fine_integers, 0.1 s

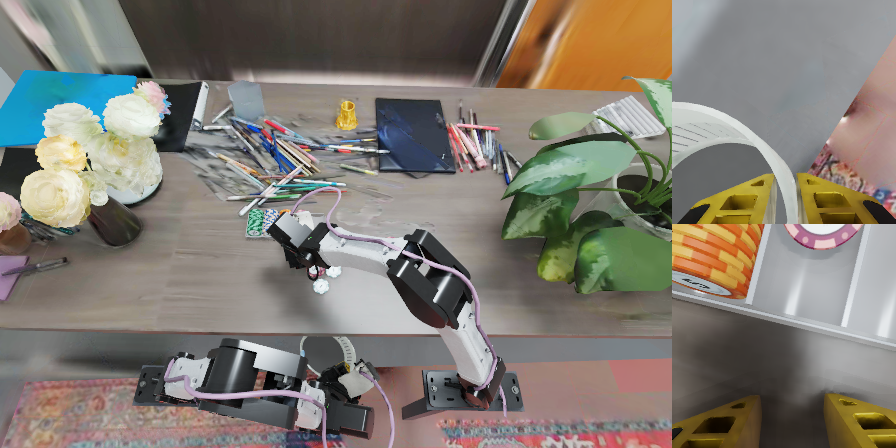R 320 75 13, 45 14 -88, 28 -96 -2, 30. L 49 -43 -92, 62 -34 -71, -72 -60 -34, 10. Camera -107 8 869, 52 -2 -86, 1 -100 2
32020,7488,1334,-29422,-4135,-7271,3039,4878,-4283,-9190,-25410,14039,-11906,996

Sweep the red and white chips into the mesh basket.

28425,5206,669,-29893,-4271,-6423,2976,4880,-4396,-9169,-25454,13965,-11972,480
